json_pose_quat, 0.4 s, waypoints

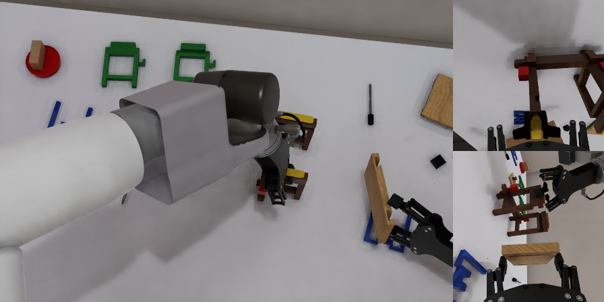R 446 -174 95, 45 88 -15, 22 5 97, 66. L 478 -10 107, -1 -34 -94, 100 -3 0, 12. Camera 188 36 993, 33 5 -94, 16 -99 0
{"right": {"position": [0.446, -0.174, 0.095], "rotation": [0.098, 0.241, 0.718, 0.646], "gripper": 0.066}, "left": {"position": [0.478, -0.010, 0.107], "rotation": [0.120, 0.707, 0.686, -0.124], "gripper": 0.012}}

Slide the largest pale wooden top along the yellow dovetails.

{"right": {"position": [0.431, -0.187, 0.093], "rotation": [0.078, 0.258, 0.684, 0.678], "gripper": 0.025}, "left": {"position": [0.477, -0.011, 0.104], "rotation": [0.120, 0.708, 0.685, -0.124], "gripper": 0.000}}
